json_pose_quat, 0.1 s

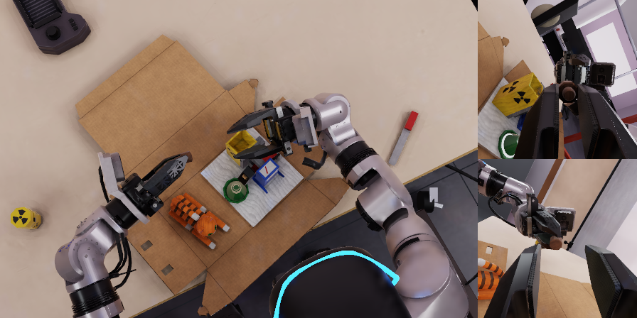R 304 -12 147, -1 97 26, 88 -12 46, 36. L 317 79 137, 33 -94 1, -44 -14 88, 15. Camera 123 67 918, 20 -9 -98, -41 -91 0
{"right": {"position": [0.304, -0.012, 0.147], "rotation": [0.408, -0.310, -0.525, -0.680], "gripper": 0.036}, "left": {"position": [0.317, 0.079, 0.137], "rotation": [0.652, 0.701, -0.052, 0.284], "gripper": 0.015}}

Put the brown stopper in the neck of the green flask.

{"right": {"position": [0.302, -0.007, 0.151], "rotation": [0.410, -0.301, -0.534, -0.675], "gripper": 0.037}, "left": {"position": [0.312, 0.067, 0.149], "rotation": [0.697, 0.656, -0.041, 0.287], "gripper": 0.000}}
